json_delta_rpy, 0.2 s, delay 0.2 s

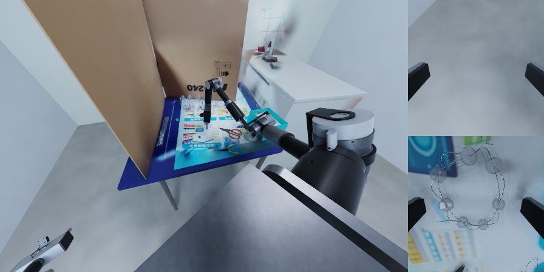R 662 -549 28, 1 1 -100, 71 -71 0, 78. L 647 416 -130, 74 1 -67, 0 -100 -2, 82. Base. Head -40 45. Camera 125 -52 657, 53 -46 -72, -65 -76 0

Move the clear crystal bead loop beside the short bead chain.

{"right": {"position": {"x": 0.1, "y": -0.9, "z": -3.8}, "grip": 0.90}}
